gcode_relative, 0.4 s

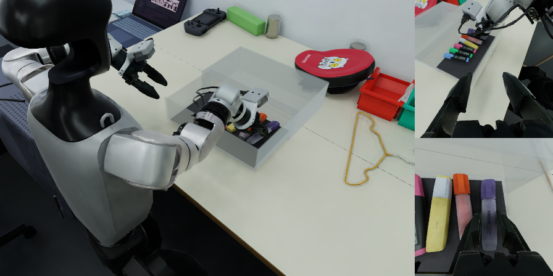R 416 -84 29, 59 -24 -77, -5 -96 27, 24. L 260 136 149, 38 -71 -59, -87 -49 2, 52. Camera -181 -432 667, 53 48 -70, 68 -74 0

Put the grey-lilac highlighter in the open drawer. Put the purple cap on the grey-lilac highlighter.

T1 G91 G1 X1.7 Y-0.2 Z-6.7 A-0.1 B0.0 C-0.6 S36.8
T2 G91 G1 X0.0 Y0.0 Z0.0 A0.0 B0.0 C0.0 S51.7
